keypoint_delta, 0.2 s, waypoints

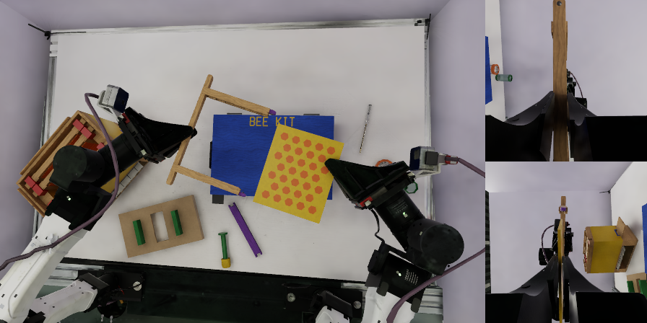R 89 561 25, -57 1 82, -2 100 -3, 3. L -180 555 90, 81 7 58, 4 -100 6, 14. Camera 896, -13 99 5, 99 13 0

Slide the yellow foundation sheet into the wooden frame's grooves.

R498502503506507505506498504 L500500501500512498501485500
